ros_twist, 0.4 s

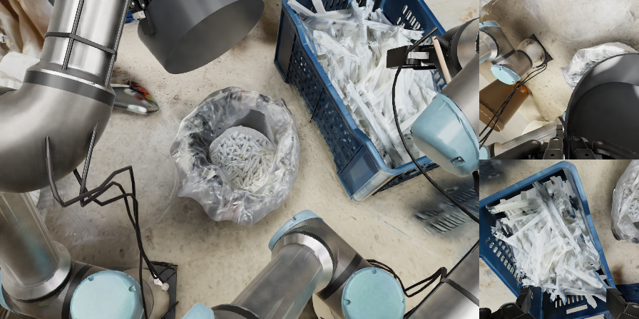R 372 -301 412, 46 1 -89, 1 100 2, 88. L 440 145 426, -73 -27 -63, 64 -61 -47, 6. Camera 14 -4 978, 32 0 -95, -1 -100 -1

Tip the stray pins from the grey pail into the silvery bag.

right_twist: {linear: {x: 0.000, y: 0.000, z: 0.000}, angular: {x: 0.00, y: 0.00, z: 0.00}}
right_gripper: {position: 0.088}
left_twist: {linear: {x: 0.035, y: 0.011, z: -0.038}, angular: {x: 0.11, y: -0.20, z: -0.19}}
left_gripper: {position: 0.000}
